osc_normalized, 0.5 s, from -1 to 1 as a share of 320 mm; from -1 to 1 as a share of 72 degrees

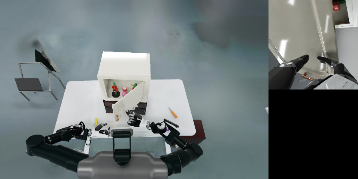R 351 -2 292, 42 74 52, 12 52 -84, 16, tips 9 117 202, 7 162 209, -5 121 139, -23 127 137, -41 133 146. L 301 148 140, 84 -42 -34, -54 -52 -66, 28, tips 4 109 199, 6 166 204, 14 120 137, 31 123 129, 49 129 136. Camera -140 -47 1267, 57 0 -82, 2 -100 1

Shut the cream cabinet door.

[0.057, 0.068, 0.014, 0.039, 0.057, -0.013, 0.71, 0.000, 0.000, 0.000, 0.000, 0.000, 0.000, 0.000, 0.000, 0.000, 0.000, 0.000, 0.000, 0.000, 0.000, 0.000, 0.000, 0.000, 0.000, 0.000, 0.000, 0.000, 0.32, 0.000, 0.000, 0.000, 0.000, 0.000, 0.000, 0.000, 0.000, 0.000, 0.000, 0.000, 0.000, 0.000, 0.000, 0.000]
